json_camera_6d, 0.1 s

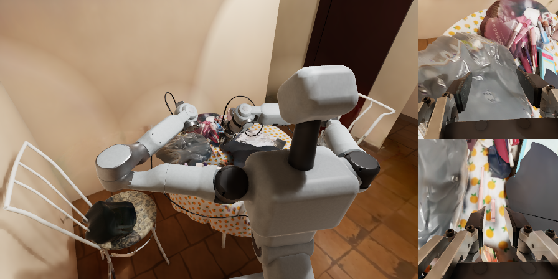R 71 27 1231, -27 50 82, 93 -8 36, 27. L -100 -46 1180, -1 20 98, 92 -38 8, 59. Camera 821, -1 -81 -59
{"right": {"position": [0.071, 0.027, 1.231], "rotation": [-0.247, -0.862, 0.443, 0.931, -0.084, 0.355], "gripper": 0.027}, "left": {"position": [-0.100, -0.046, 1.180], "rotation": [-0.391, -0.902, 0.183, 0.920, -0.382, 0.084], "gripper": 0.059}}

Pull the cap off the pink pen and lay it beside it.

{"right": {"position": [0.079, 0.006, 1.212], "rotation": [-0.227, -0.882, 0.413, 0.924, -0.061, 0.377], "gripper": 0.060}, "left": {"position": [-0.100, -0.046, 1.180], "rotation": [-0.394, -0.901, 0.184, 0.919, -0.385, 0.084], "gripper": 0.060}}
